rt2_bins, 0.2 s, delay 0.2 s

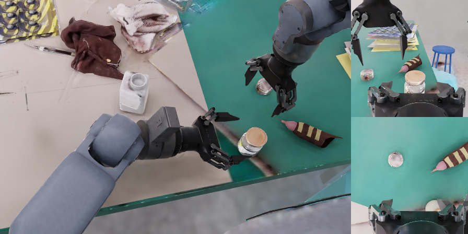R 416 -174 91, -1 3 -100, -94 -35 0, 90. L 343 -120 68, 1 -94 -34, -100 0 0, 89. Camera 38 199 852, 43 -21 -88, -23 -97 12

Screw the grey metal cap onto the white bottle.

0 141 116 123 128 128 128 33 128 128 128 128 128 128 31
